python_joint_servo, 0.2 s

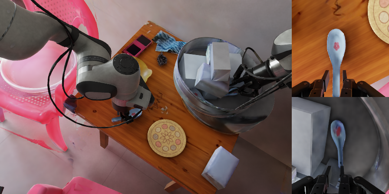R joints -20 2 18 -135 36 132 36, 501 -402 184, 2 43 -90, -89 -40 -21, 21. L joints -8 40 -44 -115 43 140 -24, 379 1 47, 3 -5 -100, -83 -56 0, 30. Camera 0 0 864, 51 -9 -86, 9 -98 16
right.servo_j([-0.343, 0.030, 0.314, -2.355, 0.621, 2.297, 0.621])
right.gripper.move(0.021)
left.servo_j([-0.148, 0.694, -0.768, -1.999, 0.756, 2.443, -0.425])
left.gripper.move(0.030)

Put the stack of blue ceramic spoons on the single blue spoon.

right.servo_j([-0.357, -0.044, 0.294, -2.328, 0.590, 2.189, 0.657])
right.gripper.move(0.027)
left.servo_j([-0.071, 0.628, -0.840, -2.005, 0.595, 2.356, -0.419])
